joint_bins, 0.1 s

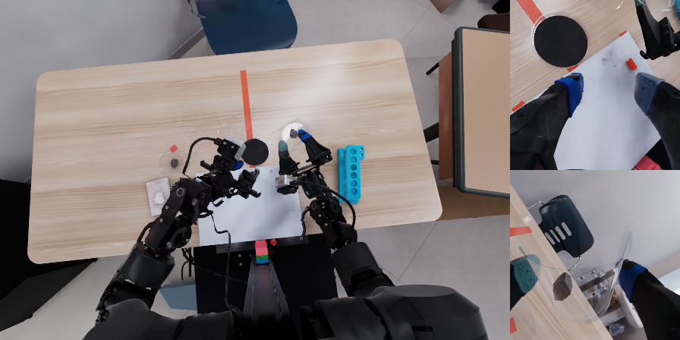R joints -4 11 -15 60 -41 -34 36, 327 -101 145, 93 33 17, 3 -53 85, 67. L joints -8 -27 34 103 -44 0 54, 267 15 136, 36 -58 -73, -58 -75 32, 42. Camera 142 10 752, 19 -2 -98, -10 -99 0

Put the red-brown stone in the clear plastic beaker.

128 128 128 128 128 128 128 169 127 125 137 120 144 124 125 117
